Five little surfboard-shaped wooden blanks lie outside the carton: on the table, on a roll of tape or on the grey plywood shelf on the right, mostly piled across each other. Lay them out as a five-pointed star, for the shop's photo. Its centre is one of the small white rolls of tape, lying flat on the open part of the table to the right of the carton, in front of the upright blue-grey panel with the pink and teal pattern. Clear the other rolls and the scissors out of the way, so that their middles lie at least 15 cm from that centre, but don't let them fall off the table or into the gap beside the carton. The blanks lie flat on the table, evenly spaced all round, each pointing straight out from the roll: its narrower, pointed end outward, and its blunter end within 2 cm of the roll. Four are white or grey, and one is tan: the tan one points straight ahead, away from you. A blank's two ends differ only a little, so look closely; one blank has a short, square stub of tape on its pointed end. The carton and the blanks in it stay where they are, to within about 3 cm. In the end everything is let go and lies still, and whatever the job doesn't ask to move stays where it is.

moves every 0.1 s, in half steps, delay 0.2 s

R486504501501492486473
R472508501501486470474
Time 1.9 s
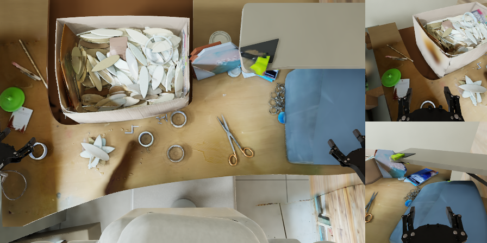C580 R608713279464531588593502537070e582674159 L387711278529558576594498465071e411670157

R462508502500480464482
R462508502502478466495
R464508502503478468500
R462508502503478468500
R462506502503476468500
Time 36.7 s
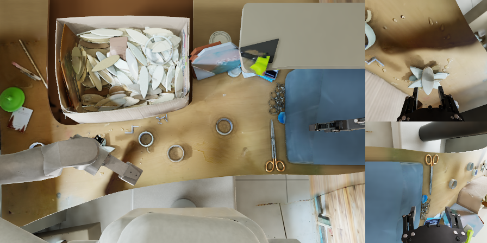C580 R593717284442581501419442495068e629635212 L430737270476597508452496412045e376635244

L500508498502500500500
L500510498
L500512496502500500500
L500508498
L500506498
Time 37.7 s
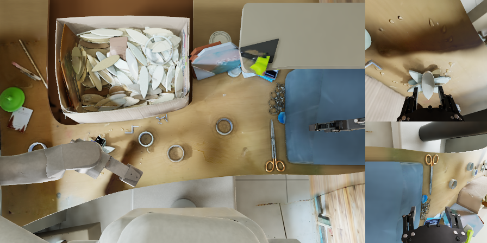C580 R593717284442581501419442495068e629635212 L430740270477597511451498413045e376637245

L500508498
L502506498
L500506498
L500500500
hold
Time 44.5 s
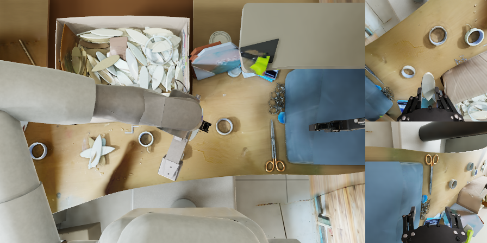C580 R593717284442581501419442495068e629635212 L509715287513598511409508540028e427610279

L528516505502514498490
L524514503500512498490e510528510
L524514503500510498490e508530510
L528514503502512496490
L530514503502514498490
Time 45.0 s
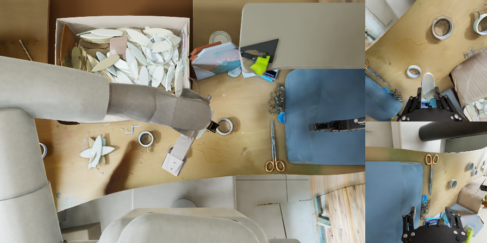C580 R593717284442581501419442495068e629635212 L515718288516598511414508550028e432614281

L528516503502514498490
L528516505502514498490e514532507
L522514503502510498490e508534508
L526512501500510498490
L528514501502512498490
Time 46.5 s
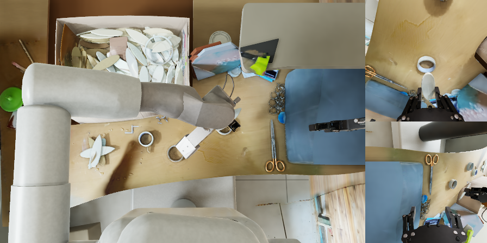C580 R593717284442581501419442495068e629635212 L533727293525596513436506577028e442631284

L526508503502510498490
L528508503504512498490e516532497
L530510503504514498490e516540497
L532512499502514498490
L534510500502514498490
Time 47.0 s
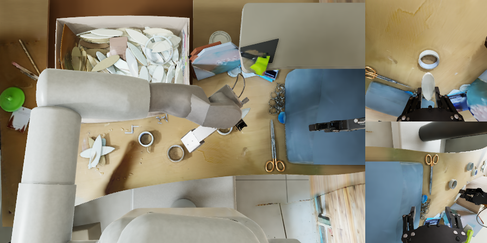C580 R593717284442581501419442495068e629635212 L540729294528595513445505583028e446636284

L522506501502510498490
L520510501502510498490e510528496
L522514501504512498490e512534495
L530514497502512498490
L528512499502514498490
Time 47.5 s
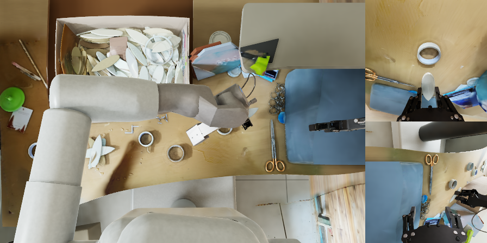C580 R593717284442581501419442495068e629635212 L546731296531594513455503589028e450641283

L524512501504512498490
L516512501502508500490e512518495
L512514497502506500490e508522496
L510518496500506498490
L510518496500506498490
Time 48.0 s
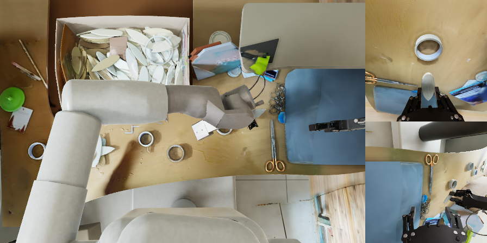C580 R593717284442581501419442495068e629635212 L550734297533594513463500593028e453645282

L506518498502504500490
L506516498502504500490
L508514496e502520496
L506512498500504498490e502522496
L508512494
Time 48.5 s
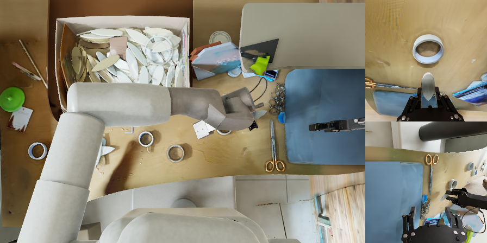C580 R593717284442581501419442495068e629635212 L552737297534593513467499594028e455647281

L504512500500502500490
L502512500
L504510496
L502510496
L502512496e498522494
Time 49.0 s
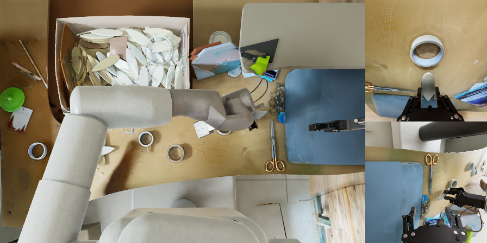C580 R593717284442581501419442495068e629635212 L552740297534593513468499595028e455650280

L504512496e498524494
L504512494
L502510498
L502510498
L502510496
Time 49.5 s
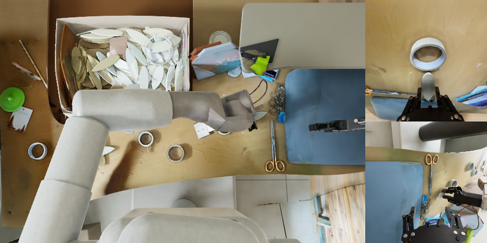C580 R593717284442581501419442495068e629635212 L552742297534593513468499595028e455653280

L502506496500502498517
L502504496500502498517
L500502498500500500513
hold
hold
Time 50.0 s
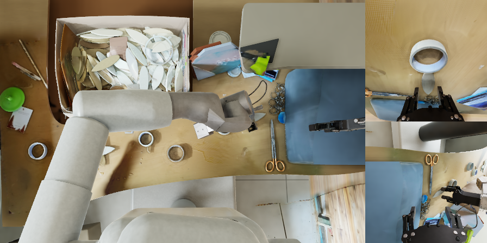C580 R593717284442581501419442495068e629635212 L553743296535593513469499595043e455653280

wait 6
L500482500
L500464500
L480448499496494500500
L458444496494488502500
L432438491494482504500
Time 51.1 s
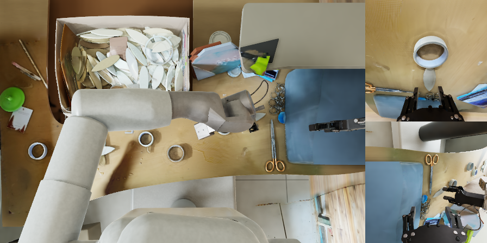C580 R593717284442581501419442495068e629635212 L551738295534593511467501594043e451651280

L419434486492480504500
L409432484492480502500
L407430486492480502500e414444506
L405432486492478504500e416432502
L403432490496478506500
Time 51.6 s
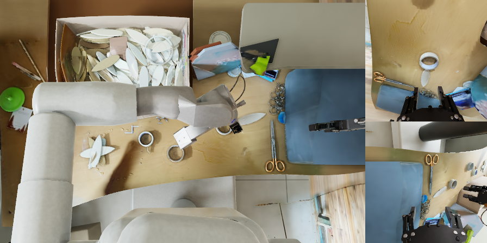C580 R593717284442581501419442495068e629635212 L531723290529595508450508586043e434646282

L430460493498484504500
L456486498500492502500
L468500495498494502500
L468500495498492502500
L468498497498492502500
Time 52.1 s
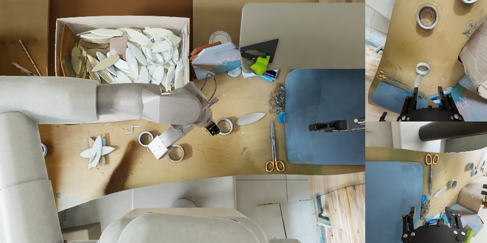C580 R593717284442581501419442495068e629635212 L516714288525597508440509579043e420637281

L468500495498492502500
L468500495498492502500
L474500497498494502500
L474502499500494502500
L472506497500492502500
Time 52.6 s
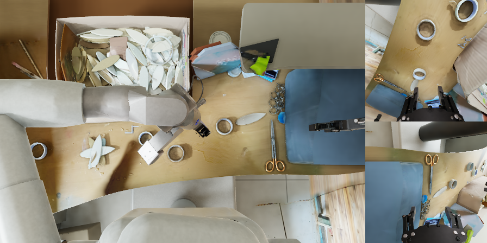C580 R593717284442581501419442495068e629635212 L509714286523597507435510575043e414636279

L470508493498492502500
L470506493496492502500
L468508495498492502500
L468508495498492502500
L468508495498494502500
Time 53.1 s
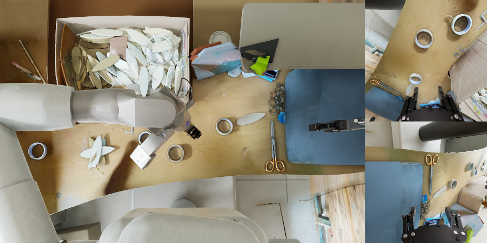C580 R593717284442581501419442495068e629635212 L502716285521598507430510571043e409636277

L472508495498494502500
L472508495498492502500
L472508493498492502500
L470508493498492502500
L470508491498492502500
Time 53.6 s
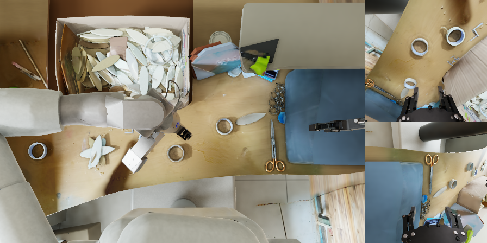C580 R593717284442581501419442495068e629635212 L495718284519598506426510566043e404636274

L468510491498492502500
L470510491496492502500
L470510493496492502500e481490487
L472508495498494502500
L472506497500494502500
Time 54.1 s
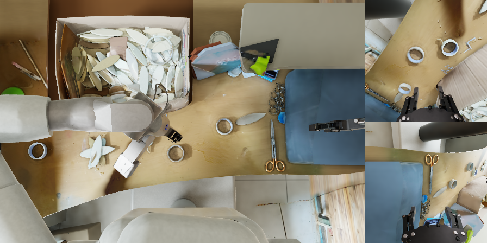C580 R593717284442581501419442495068e629635212 L488720282517598505422510561043e399636271

L472506495500492502500
L470506493498492502500
L470508493498492502500
L470508493498492502500
L470508493498492502500
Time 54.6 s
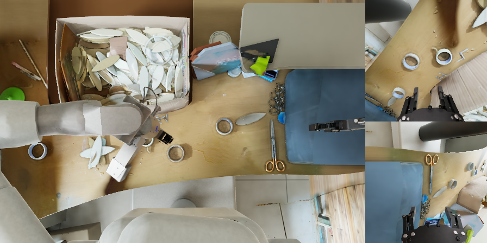C580 R593717284442581501419442495068e629635212 L482721280515599505418509556043e394635267

L468508493498492502500
L472508495498494502500
L472508495498494502500
L472508493498492502500
L470510491498492504500
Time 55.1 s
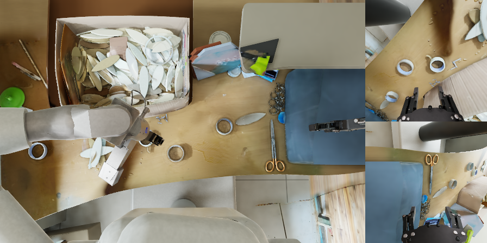C580 R593717284442581501419442495068e629635212 L475723279513599504415509551043e389635263

L470510493498492504500
L470508493498492502500
L470508493498492502500
L470510491498492502500
L472508493500494502500
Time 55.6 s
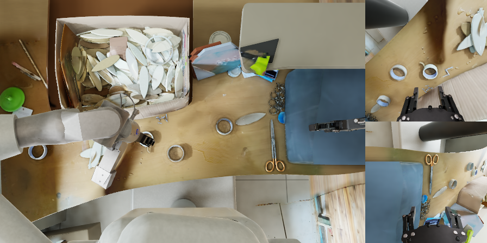C580 R593717284442581501419442495068e629635212 L468725278510599503411508546043e385635258

L472508493500494502500e485490481
L472508491498492502500e485490481
L470506493498492502500
L470506495498492502500
L470508495500492502500
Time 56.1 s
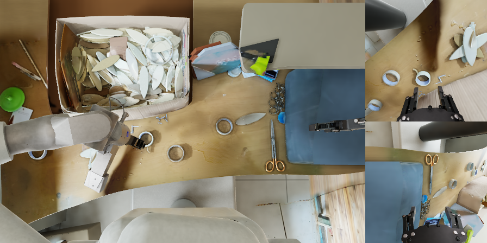C580 R593717284442581501419442495068e629635212 L461727276508600502409507540043e381634254

L470508493500492502500
L472508491498492502500
L474508493498494502500
L474508493498494502500
L472508491498492502500
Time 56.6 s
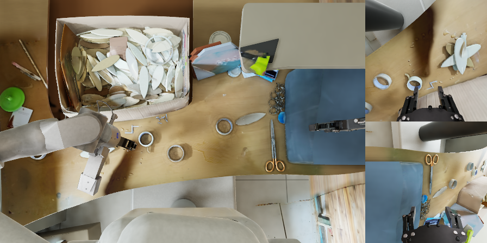C580 R593717284442581501419442495068e629635212 L454729275506600502406505535043e378634248

L472508491498492502500
L472508491498492502500
L470508491498492502500
L470508491500492502500
L472508491500492502500
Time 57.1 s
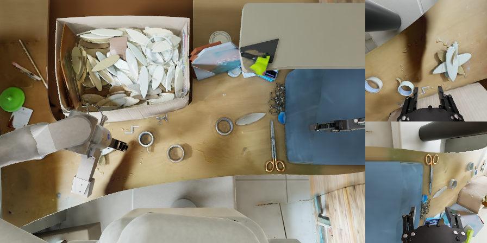C580 R593717284442581501419442495068e629635212 L447731273504600501404504528043e375635243

L476508491498494502500
L478508493498494502500
L478508493498494500500
L480508493498494500500
L482508495
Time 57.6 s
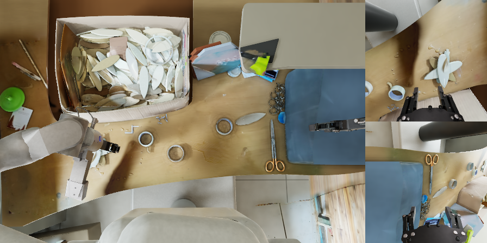C580 R593717284442581501419442495068e629635212 L441733272503600501403502523043e373635237

L484506497500496502500
L484506497
L486506497500496502500
L488504495
L488504497500496500500
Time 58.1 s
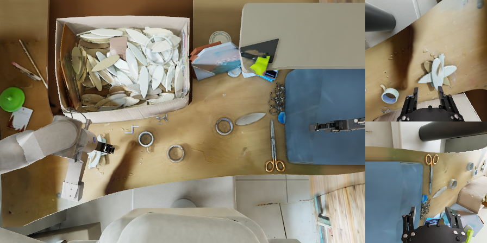C580 R593717284442581501419442495068e629635212 L437734271501600500402501521043e371635234

L490504496
L492504496498496500500
L490504496
L488504497500496502500
L490504496
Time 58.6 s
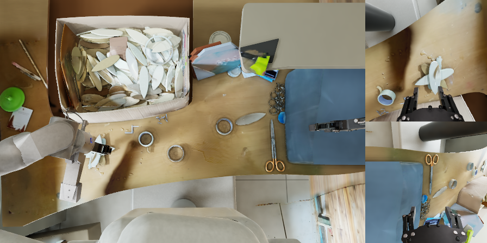C580 R593717284442581501419442495068e629635212 L435735270501600500402501518043e371635232

L492504496
L490504496500498500500
L490504496
L490504496498496500500
L492504496
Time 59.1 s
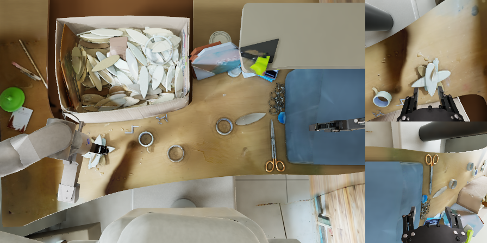C580 R593717284442581501419442495068e629635212 L433736270500600500401500516043e370635230

L496502498
hold
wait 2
L498504498
L496508496
L496510496
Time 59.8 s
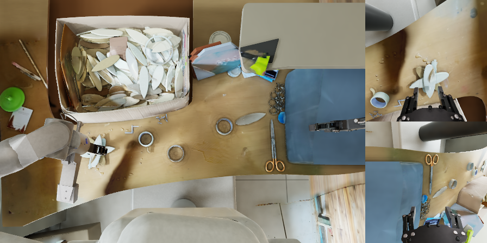C580 R593717284442581501419442495068e629635212 L432736270500600500401500515043e370635230

L496508498
L498506500
L498506498
L498508498
L498510498
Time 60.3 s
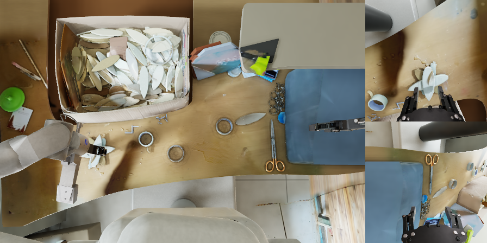C580 R593717284442581501419442495068e629635212 L431738269500600500401500515043e370635229

L498510498
L498506498
L500506500
L500508500
L502510500
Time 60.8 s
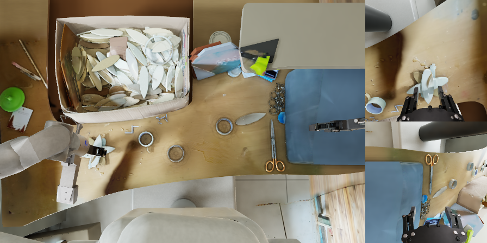C580 R593717284442581501419442495068e629635212 L430740269500600500401500515043e370636230

L502510500
L502508500
L500506500
L500506500
L500506500
